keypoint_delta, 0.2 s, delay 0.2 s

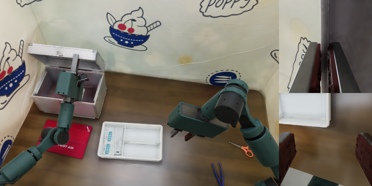R 131 740 359, -34 94 3, 93 35 -9, 43. L -224 662 620, 14 -43 89, 7 90 43, 4. Camera 924, 0 82 58, 100 0 0

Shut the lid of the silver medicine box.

R500500500504501500496498501 L500504498499492496500500499
